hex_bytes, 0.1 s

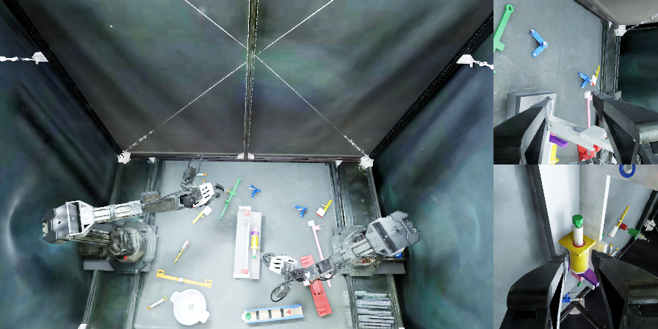R 97 1159 181, -66 66 35, -71 -70 -2, 21. L -69 1043 397, 69 58 43, 61 -79 9, 38. Camera 1244, 2 89 45, 100 -2 0

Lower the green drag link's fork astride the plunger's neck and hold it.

800800800800800800AA184282C8537B08038E0655
